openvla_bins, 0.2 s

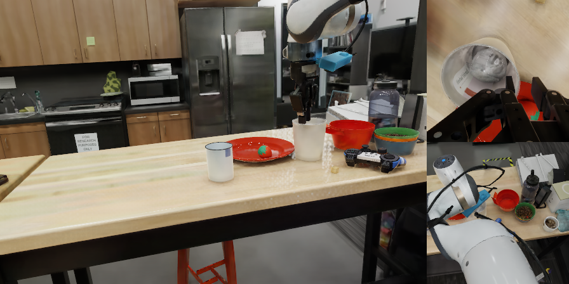R 262 -69 838, 11 93 35, -64 34 -69, 26. Camera 314, -7 -96 -27

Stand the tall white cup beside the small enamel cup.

125 129 132 128 128 127 74
